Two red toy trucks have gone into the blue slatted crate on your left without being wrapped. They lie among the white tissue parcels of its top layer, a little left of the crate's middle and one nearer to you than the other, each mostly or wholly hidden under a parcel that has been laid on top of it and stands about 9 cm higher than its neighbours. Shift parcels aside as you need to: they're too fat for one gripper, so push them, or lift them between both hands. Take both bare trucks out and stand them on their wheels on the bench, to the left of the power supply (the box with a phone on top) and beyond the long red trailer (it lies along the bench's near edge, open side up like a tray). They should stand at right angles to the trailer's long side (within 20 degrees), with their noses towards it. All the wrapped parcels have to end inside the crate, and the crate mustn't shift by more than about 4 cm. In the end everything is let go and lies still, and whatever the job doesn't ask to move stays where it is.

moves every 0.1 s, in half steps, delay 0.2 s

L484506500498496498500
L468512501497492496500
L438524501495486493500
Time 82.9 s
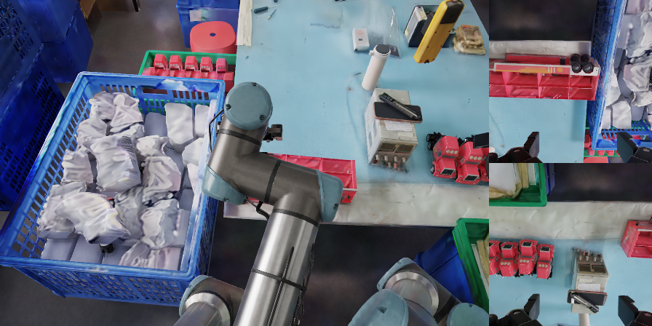C556 R649675376503587549400500505088 L505676386502587549400498507088

L413534501492480489500
L375550501488472486500
L342564502485464482500
L314574502483456480500
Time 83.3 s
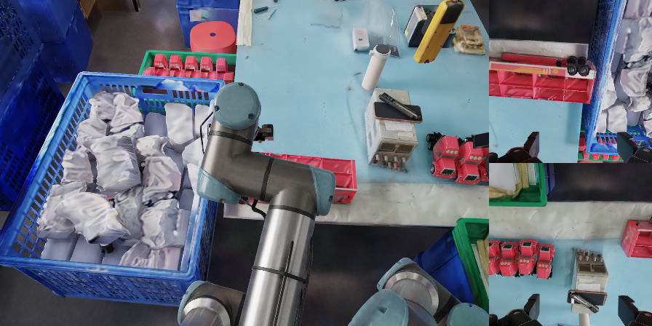C556 R649675376503587549400500505088 L497679386502589546400502500088

L296580501483452478500
L286584500483450478500
L282582501483448478500
L280582501483446478500
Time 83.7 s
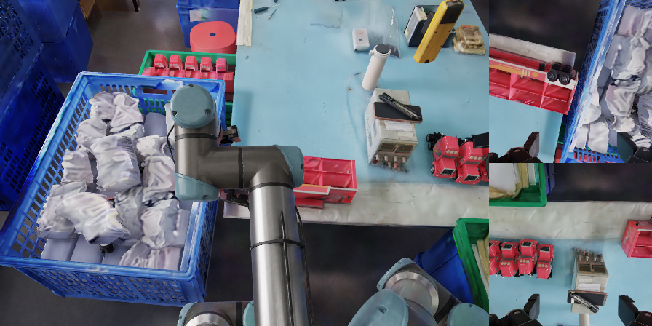C556 R649675376503587549400500505088 L475688386501592540402509481088

L279584499483446480500
L277584500481446481500
L277584500481446483500
L277586500481446483500
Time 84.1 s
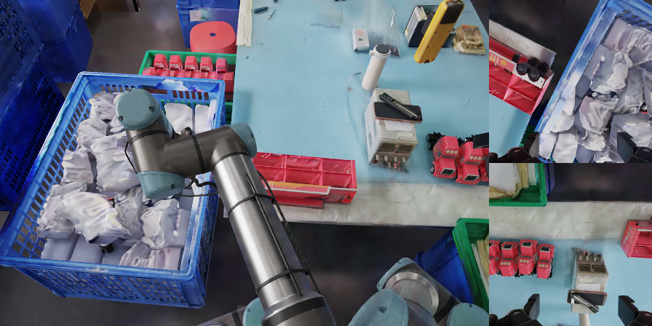C556 R649675376503587549400500505088 L449698387501594533410515459088

L277586500481444485500
L277586500482444487500
L277586500482444487500
L277586500480444489500
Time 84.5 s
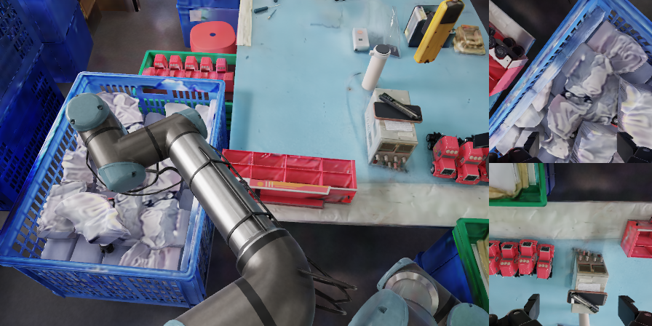C556 R649675376503587549400500505088 L422709387501597525423517439088

L277586500480444489500
L277588500480442491500
L277588500480442491500
L277588500481442493500
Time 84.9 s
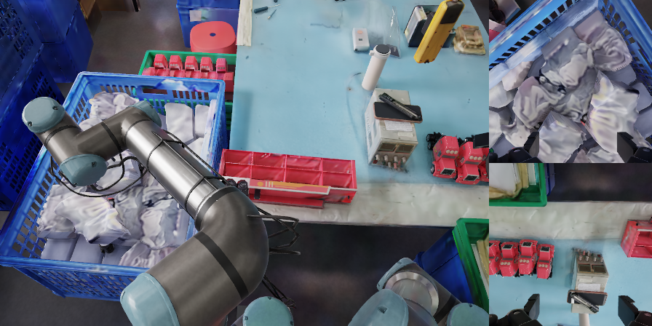C556 R649675376503587549400500505088 L392720387501599516442514419088

L277588500481442495500
L279588499481442495500
L281588499481444497500
L303578498483450496500
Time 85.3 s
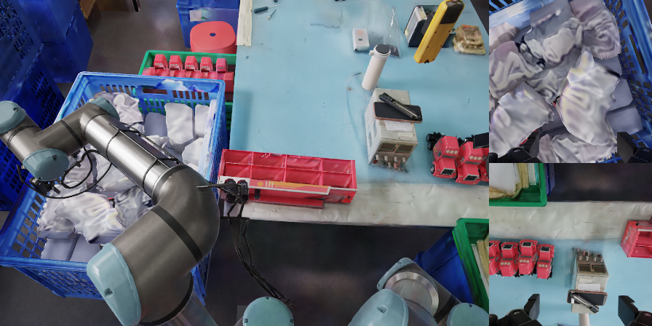C556 R649675376503587549400500505088 L366730388500600509464508407088

L326570498486456498500
L360558497488464500500
L389546499490470500500
L425532497494480501500
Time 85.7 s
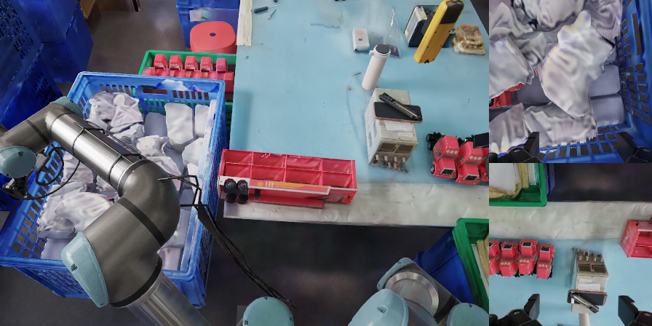C556 R649675376503587549400500505088 L344739388500600502482502402088

L453520499496488501500
L473512498498494500500
L488506500
L494504499
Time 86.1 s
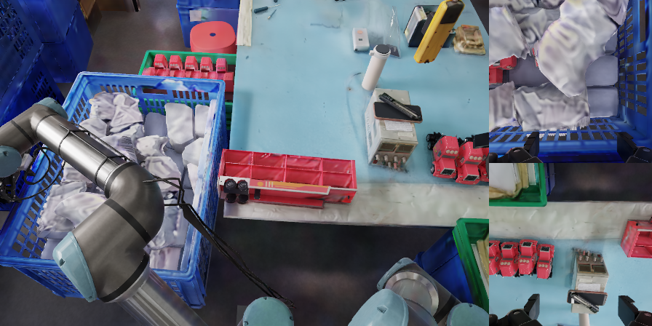C556 R649675376503587549400500505088 L337741388500600500488500401088

L496502499
hold
hold
L498514498
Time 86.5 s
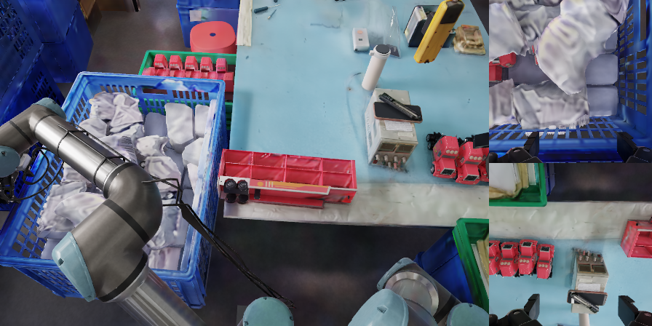C556 R649675376503587549400500505088 L337742387500600500489500401088

L498528498
L498566498
L500602498
L499640496
L501666496
L503684493
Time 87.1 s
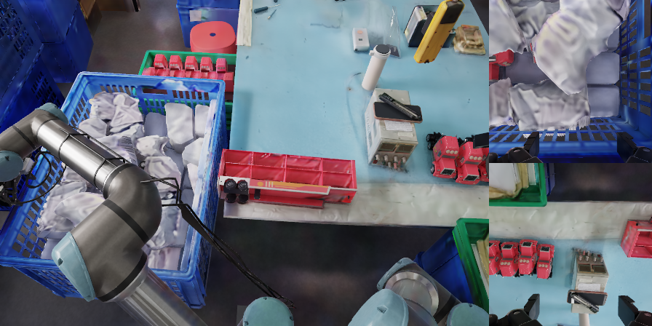C556 R649675376503587549400500505088 L336752387500600500489500401088

L505692493
L531674491
L557652487
L585606485
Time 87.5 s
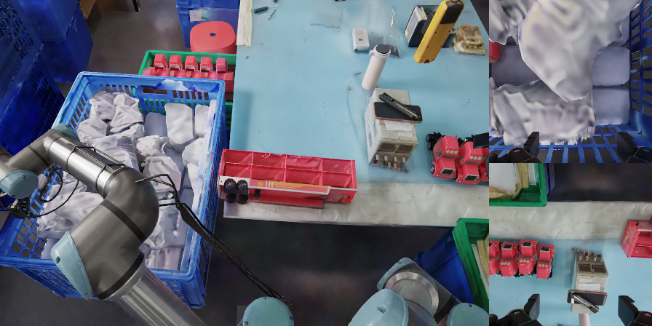C556 R649675376503587549400500505088 L337774387500600500489500401088

L607568486
L617530486
L623510485
L627500485
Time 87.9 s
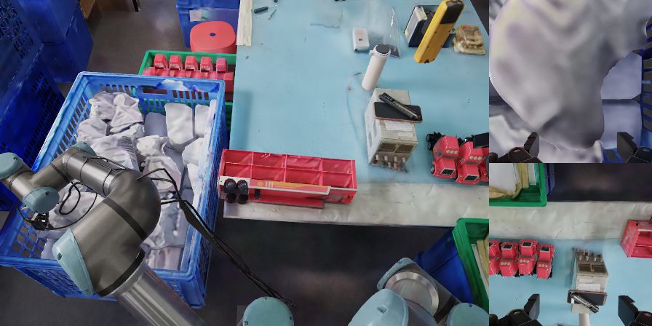C556 R649675376503587549400500505088 L347784385500600500489500401088

L629496484
L629494484
L629492484
L627492485
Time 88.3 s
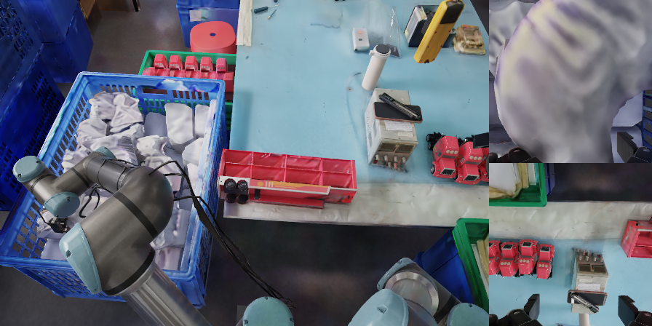C556 R649675376503587549400500505088 L364784383500600500489500401088

L629492484
L629492484
L629492484
L627492485
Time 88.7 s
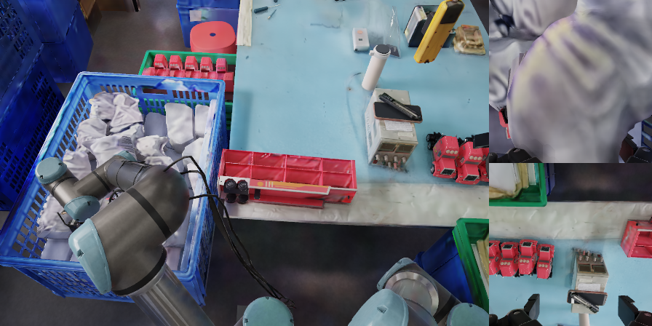C556 R649675376503587549400500505088 L379784381500600500489500401088

L627492485
L609494487
L591494488
L550496494
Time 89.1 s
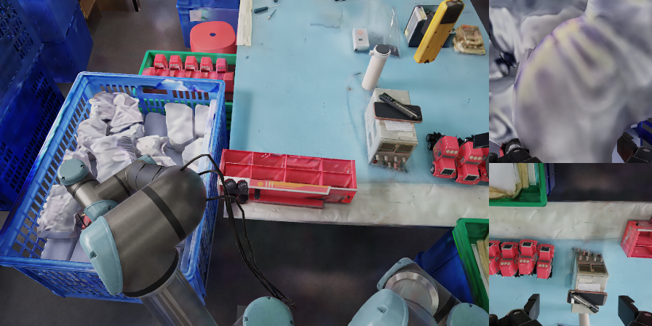C556 R649675376503587549400500505088 L394783379500600500489500401088

L512496498
L455494507
L409494514
L386496522500466500500
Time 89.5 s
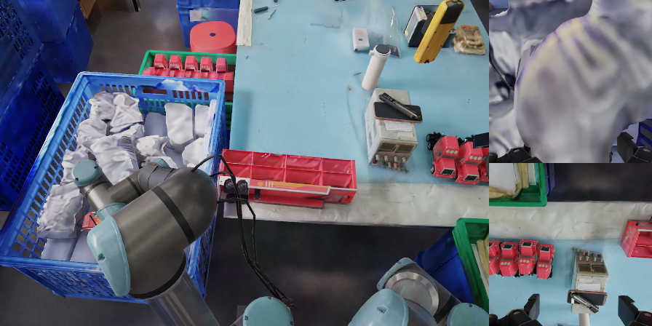C556 R649675376503587549400500505088 L398783379500600500489500401088

L378502525500434500500
L399506528500398500500
L421508526500374500500
L441510527500358500500
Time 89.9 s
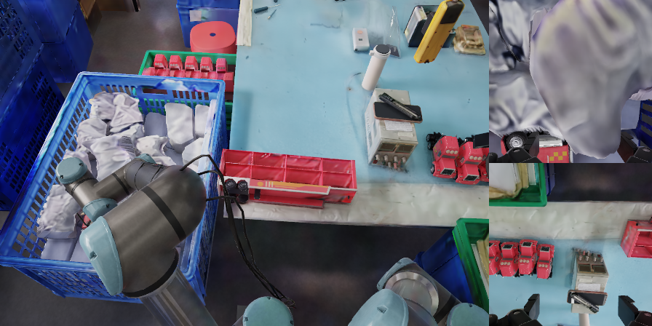C556 R649675376503587549400500505088 L383782382500600500512500401088

L457512525500350500500
L465512526500346500500
L471512525500344500500
L475512524500356500500
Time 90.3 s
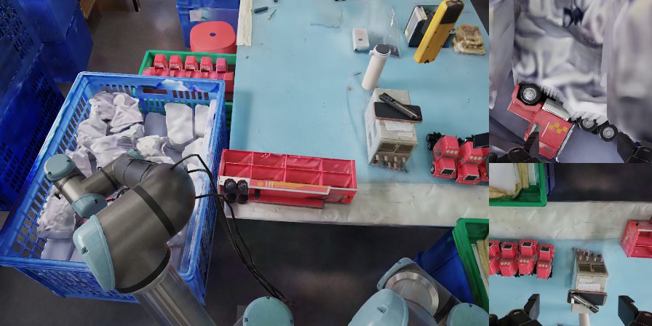C556 R649675376503587549400500505088 L378783385500600500560500420088

L479510521500368500500
L482508517500396500500
L488506514500420500500
L491504509500448500500
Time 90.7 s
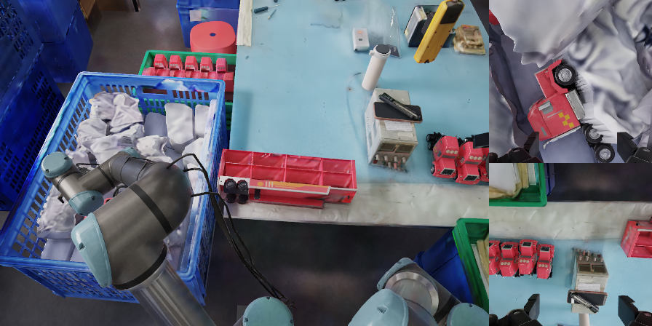C556 R649675376503587549400500505088 L374785388500600500596500472088

L495504505500470500500
L498502502500484500500
L498502502500492500500
hold
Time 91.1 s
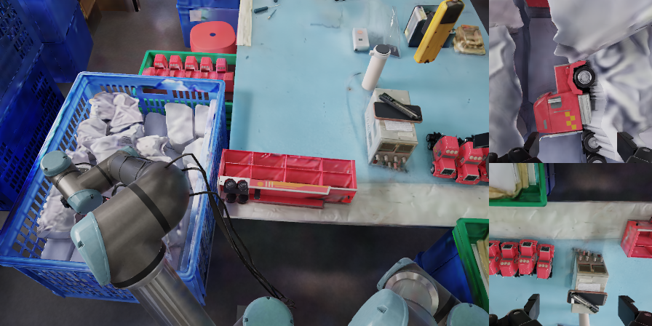C556 R649675376503587549400500505088 L374785388500600500599500488088

hold
hold
hold
L504506512
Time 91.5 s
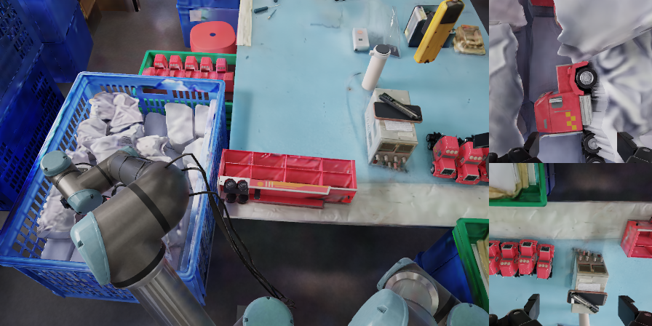C556 R649675376503587549400500505088 L374785388500600500599500489088

L508510523
L519524556
L527536583
L530538605
L530538617
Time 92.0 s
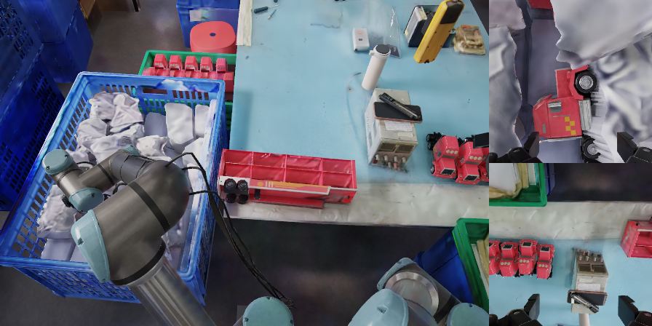C556 R649675376503587549400500505088 L375788394500600500599500490088

L526526617
L522516614
L519502610
L518494606
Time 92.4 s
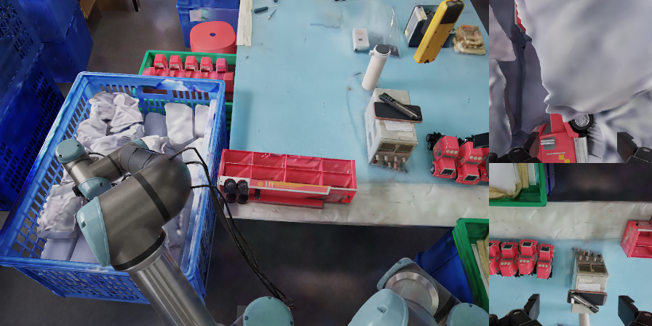C556 R649675376503587549400500505088 L378791406500600500599500490088

L516486605
L516480603
L516476603
L516474603
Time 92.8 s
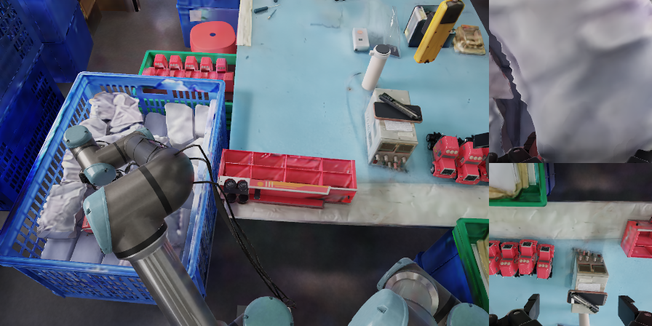C556 R649675376503587549400500505088 L380790420500600500599500490088

L516474603
L516474603
L516474603
L516474603
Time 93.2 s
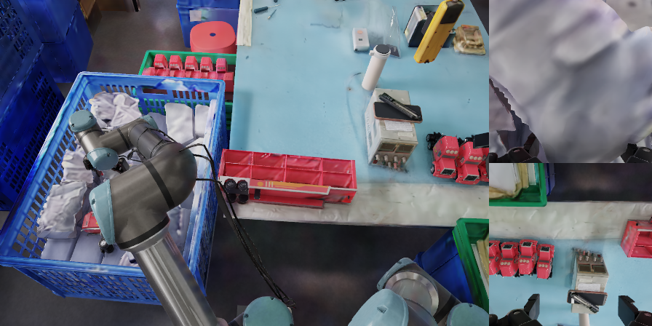C556 R649675376503587549400500505088 L382787431500600500599500490088

L516478603
L516480603
L516486605
L516488605
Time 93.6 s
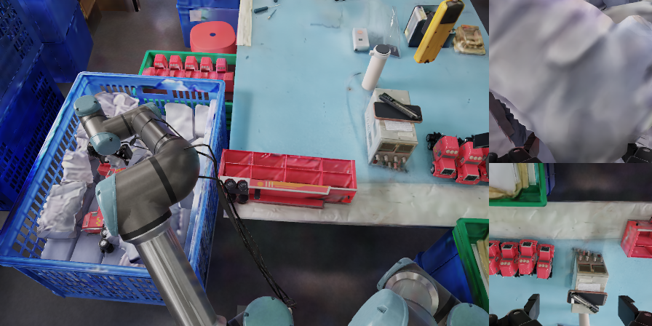C556 R649675376503587549400500505088 L384784445500600500599500490088

L518492604
L518492604
L518494604
L518494604
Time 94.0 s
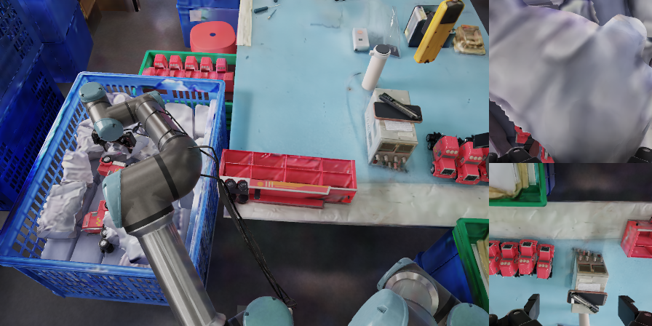C556 R649675376503587549400500505088 L385783458500600500599500490088

L514494593
L514496581
L509498545
L504500516
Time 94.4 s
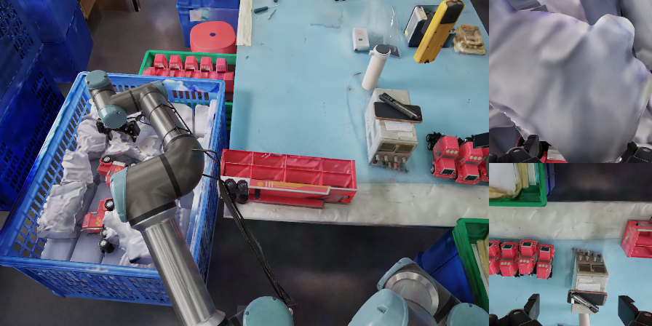C556 R649675376503587549400500505088 L387782468500600500599500490088

L497502468
L491504431
L480496386514502498500
L471486353528502498500
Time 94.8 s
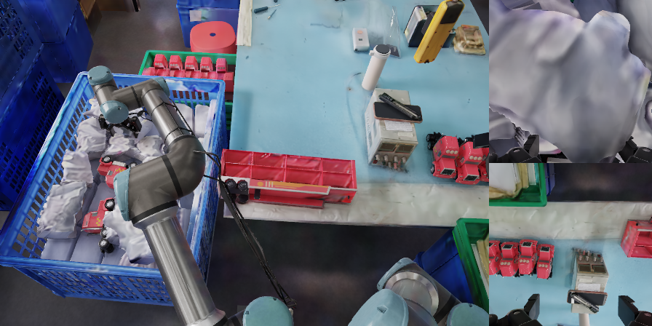C556 R649675376503587549400500505088 L387783469500600499599500490088

L465480327542502496500
L461476314550504494500
L465474321550504494500
L469474335548504495500
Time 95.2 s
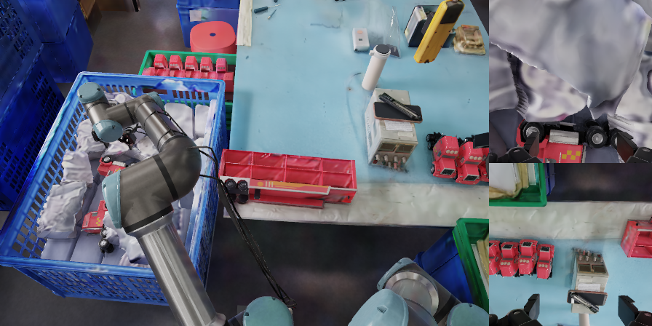C556 R649675376503587549400500505088 L383782448502599514599499489088

L476478370538502496500
L483482401530502497500
L488486437518500499500
L494490462512500500500
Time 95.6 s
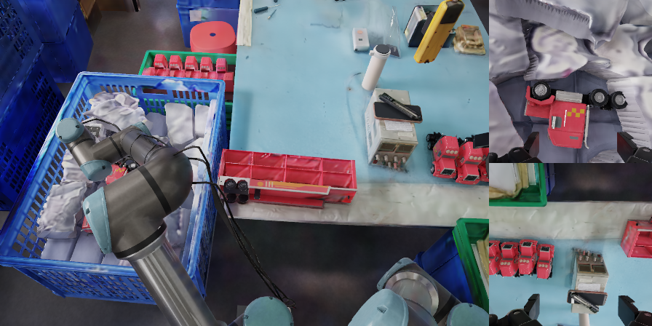C556 R649675376503587549400500505088 L379780432504595530599499488088

L497492480506500501500
L498494490
L499494496
L500496498
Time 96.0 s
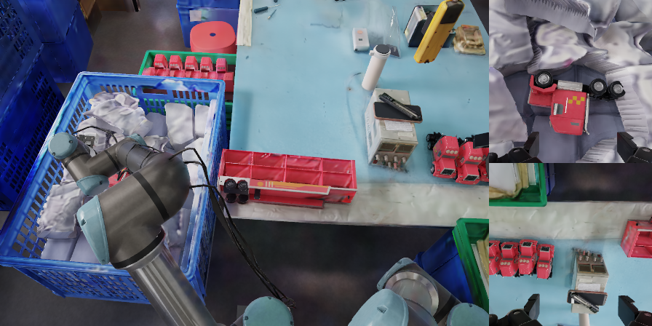C556 R649675376503587549400500505088 L379779429504594533599500488088

L500496498
L500496498
L500496498
hold
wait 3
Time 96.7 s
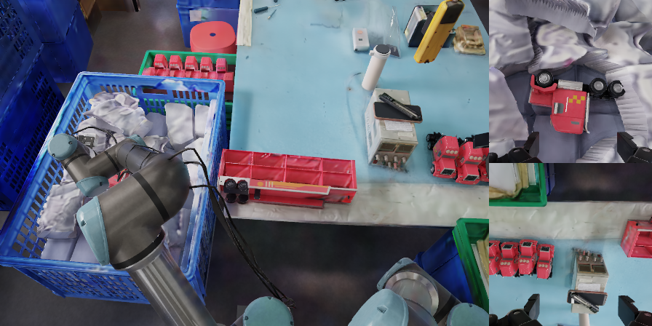C556 R649675376503587549400500505088 L379779428504594534599500488088

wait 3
L498512502500504500500
L497522505502506500500
L489550510504514501500
L484578515507520503500
L486604524507520503500
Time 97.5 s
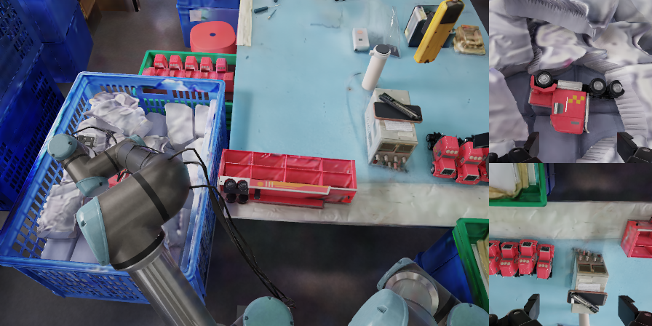C556 R649675376503587549400500505088 L378781429505594534599500485088

L489620534507518503500
L496622537504512501500
L500616540504506501500
L503602536
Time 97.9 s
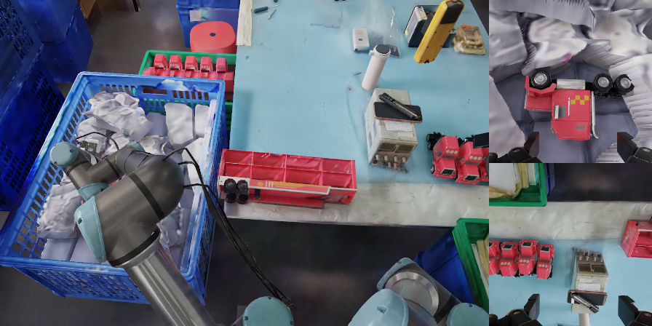C556 R649675376503587549400500505088 L377793432506593536598502478088

L505588534
L504572528
L504560524
L502542516
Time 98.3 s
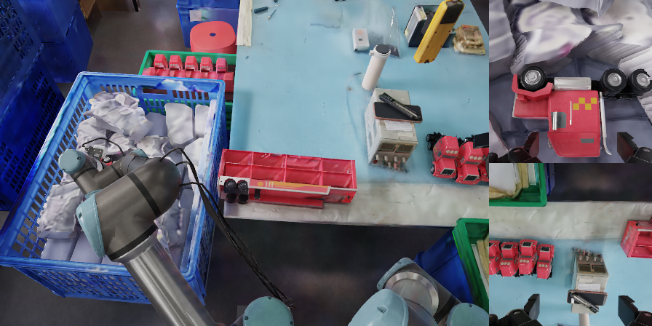C556 R649675376503587549400500505088 L377803435506593537597503477088

L502528512
L501518506
L501512504
L500508502
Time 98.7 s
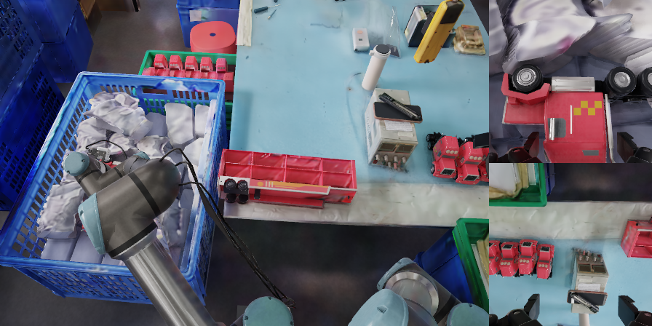C556 R649675376503587549400500505088 L377807437506592538597503477088

L500506502
L500506502
L500504502
hold
hold
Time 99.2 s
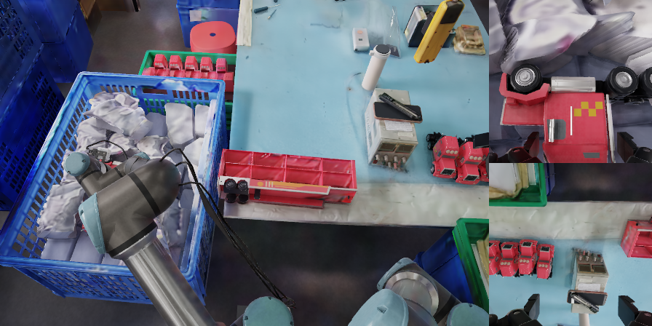C556 R649675376503587549400500505088 L377808438506592538597503477088

hold
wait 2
L502500498500502500460
L502500498500502500460
L502498498500500500460
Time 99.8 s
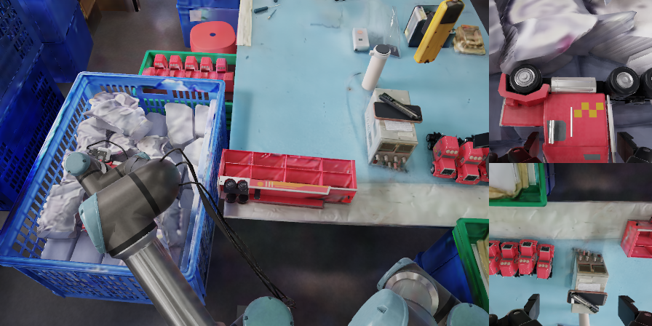C556 R649675376503587549400500505088 L377808438506593537597503477088

hold
L500498498500500498460
L500498498500500498460
L499486496500500498460
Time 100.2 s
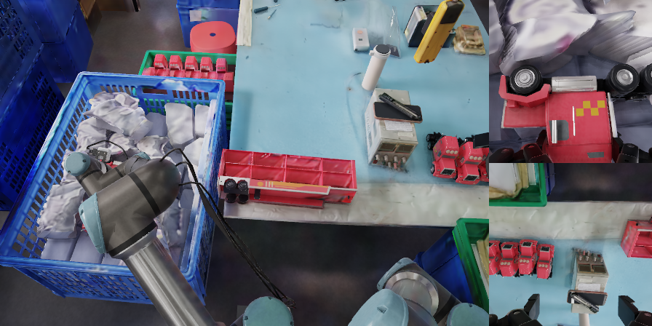C556 R649675376503587549400500505088 L377808438506593537597503477069

L499476492500500500460
L498444486
L495414479
L494388473
